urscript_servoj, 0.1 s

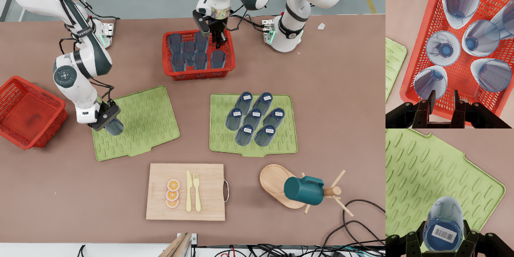R joints 23 11 -3 -131 1 143 -28, 498 -340 107, 0 0 -100, 74 -67 0, 65. L joints -42 -17 -29 -151 -10 136 3, 145 144 179, 1 0 -100, -91 -41 0, 36. Camera 891 64 1040, -35 -3 -93, 0 100 -3
servoj([0.3946, 0.1955, -0.0485, -2.2859, 0.0191, 2.4906, -0.4943]) # right
rq_move(69) # right
servoj([-0.7263, -0.3030, -0.5143, -2.6425, -0.1818, 2.3745, 0.0580]) # left
rq_move(151) # left

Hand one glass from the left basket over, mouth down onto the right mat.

servoj([0.3911, 0.1656, -0.0511, -2.3140, 0.0079, 2.4890, -0.4824]) # right
rq_move(183) # right
servoj([-0.7146, -0.2786, -0.5126, -2.6229, -0.1706, 2.3684, 0.0544]) # left
rq_move(152) # left
